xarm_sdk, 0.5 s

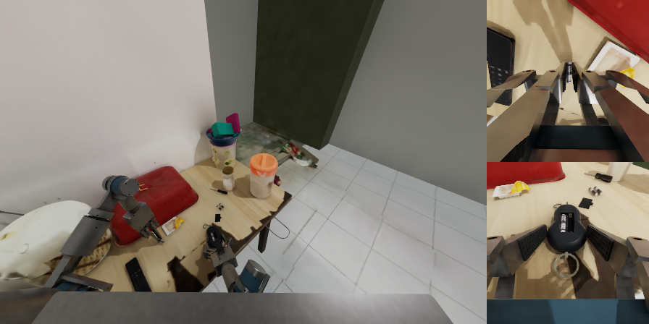R 417 137 19, 73 37 -58, 44 -90 0, 69. L 414 409 32, -5 -13 -99, 95 -32 -1, 9. Base. Camera 49 1 777, 79 0 -61, 1 -100 0
right.set_servo_cartesian([416.6, 137.0, 19.0, -179.6, -54.8, 26.0])
right.set_gripper_position(629)
left.set_servo_cartesian([413.6, 409.4, 32.3, -179.6, 8.2, 71.5])
left.set_gripper_position(80)
base.move(0.0, 0.0, 0.0)

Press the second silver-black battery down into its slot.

right.set_gripper_position(252)
left.set_servo_cartesian([413.2, 409.3, 58.3, -179.6, 8.2, 71.5])
left.set_gripper_position(0)
